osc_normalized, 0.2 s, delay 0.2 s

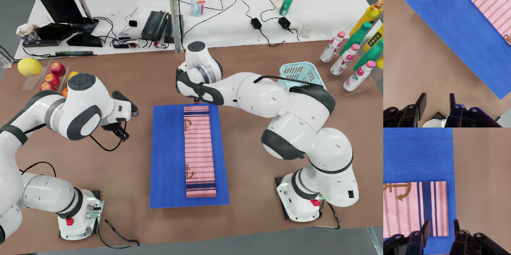R 457 -75 178, 0 -1 -100, 100 -5 0, 40. L 203 251 327, 0 1 -100, -71 -70 -1, 40. Camera -193 -24 1134, 45 -1 -89, -7 -100 -2

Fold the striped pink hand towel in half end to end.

[0.000, 0.003, 0.003, 0.000, 0.000, 0.000, 0.09, -0.001, 0.004, 0.002, 0.000, 0.000, 0.000, 0.10]
